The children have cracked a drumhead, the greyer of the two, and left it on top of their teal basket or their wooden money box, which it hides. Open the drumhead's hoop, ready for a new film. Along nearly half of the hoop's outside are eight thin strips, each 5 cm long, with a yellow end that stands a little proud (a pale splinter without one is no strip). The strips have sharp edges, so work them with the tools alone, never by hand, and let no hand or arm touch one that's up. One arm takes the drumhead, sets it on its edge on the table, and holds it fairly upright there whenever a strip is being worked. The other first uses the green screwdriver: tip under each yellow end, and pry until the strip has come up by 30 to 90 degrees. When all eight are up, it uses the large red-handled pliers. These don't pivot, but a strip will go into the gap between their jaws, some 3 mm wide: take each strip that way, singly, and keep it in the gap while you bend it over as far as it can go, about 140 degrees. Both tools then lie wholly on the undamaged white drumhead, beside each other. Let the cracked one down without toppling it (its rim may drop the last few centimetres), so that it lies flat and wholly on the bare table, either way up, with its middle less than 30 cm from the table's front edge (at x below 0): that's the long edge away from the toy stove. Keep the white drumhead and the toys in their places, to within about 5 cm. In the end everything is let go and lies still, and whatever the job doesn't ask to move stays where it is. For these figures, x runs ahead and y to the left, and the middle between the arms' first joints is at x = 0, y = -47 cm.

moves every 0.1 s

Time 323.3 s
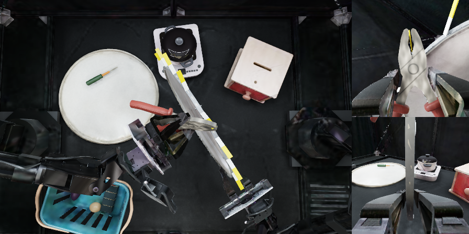C585 R535683230447513584415502447010 L512631258586500551530580449034

L498503496499501501490
L496502496498501500490
L493502496
L489504495
L485504494
L483505493
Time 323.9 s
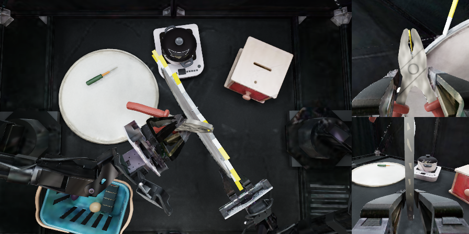C585 R535683230447513584416503446010 L509632257586500550531580448034

L481506491
L479505490
L484505493482500491490
R502501500 L490505495466501482490
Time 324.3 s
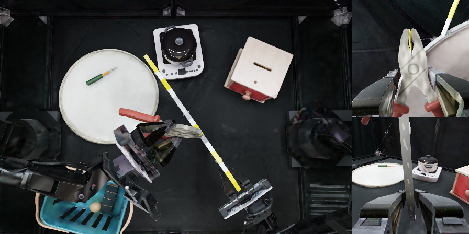C585 R535683230447512584416503446011 L505632255586500550536570438034

R502501500 L494502498456501476490
L495502500454500475490
L496502500454500475490
L496503500454500475490
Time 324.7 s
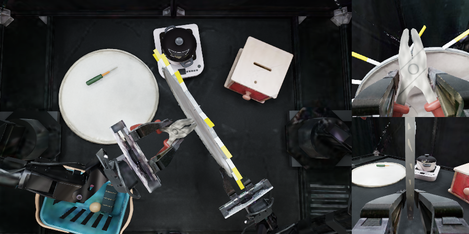C585 R535683230448513584415502447010 L504632254586499551551509414034

L496503500454501475490
L497503500454501475490
L492505511465501480490
L488507521477500486490
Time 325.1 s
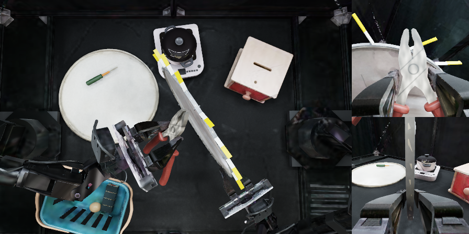C585 R535683230448513584415502447010 L503633256586499551544452424034

L488506522488500492490
L489506520491500494490
L490507516492501495490
L491507514492501496490
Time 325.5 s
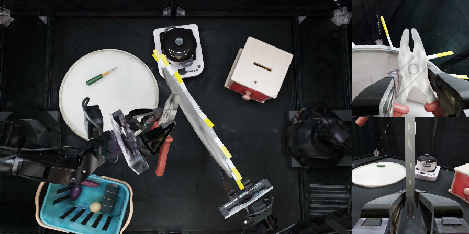C585 R535683230448513584415502447010 L500633262586497551539438431034

L492506514493500496490
L493505511495500497490
L494506509496500498490
L494506508496500498490
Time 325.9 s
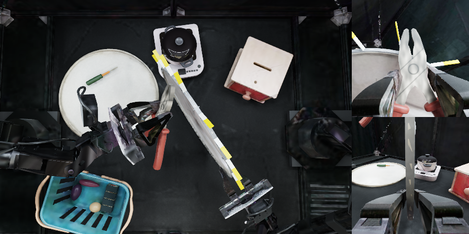C585 R535683230447513584415502447010 L499634266586496551535432436034

L494507508496500498490
L494506508496500498490
L495506507497500499490
L496506504
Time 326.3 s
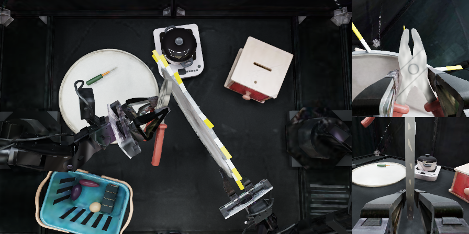C585 R535683230447513584415502447010 L498634269586496551533429438034

L497505502
L497506501
L497505501
L498504501
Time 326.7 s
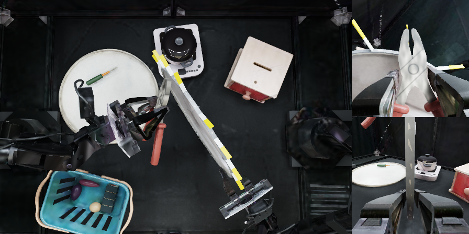C585 R535683230447513584415502447010 L497635269586496551534428439034

L499502501
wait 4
L502501501
L504501502
L506501502499500499490
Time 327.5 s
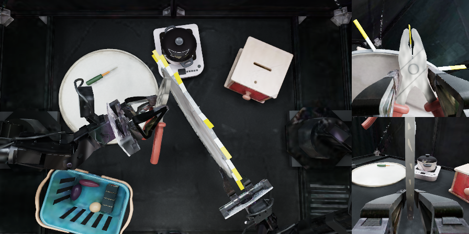C585 R535683230447513584415502447010 L497636269586496551534428439034

L507501502
L506501500
L505499500
L504497500
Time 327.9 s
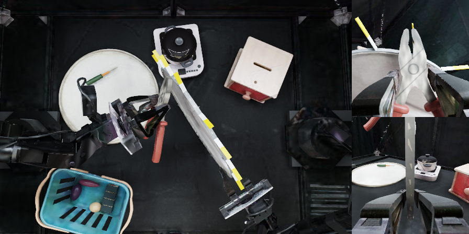C585 R535683230447513584415502447010 L498637270586497552534428439034

L504496500
L504497500
L504496500
L503497499
hold
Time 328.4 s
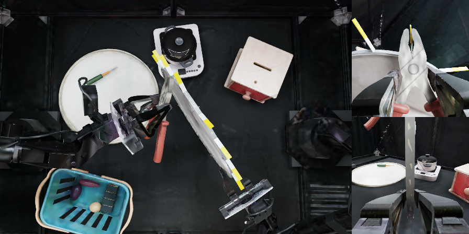C585 R535683230447513584415502447010 L499636270586496552533428440034

hold
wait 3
L501500501
L503500501
L504499502
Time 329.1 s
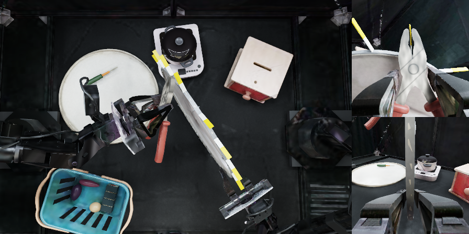C585 R535683230447513584415502447010 L500636270586496552533427440034

L504498502
L504499503
L504498504
L504498505
